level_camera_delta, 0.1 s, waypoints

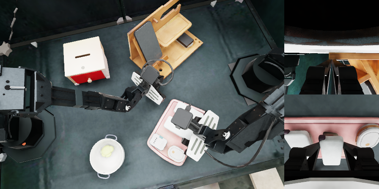R 128 617 65, -31 93 19, -52 0 -85, 46. L 49 642 285, 66 39 64, -70 1 72, 0. Camera 665, -4 95 32, 100 5 0

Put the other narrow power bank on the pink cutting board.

R500500500500500500492 L488526498496499507500
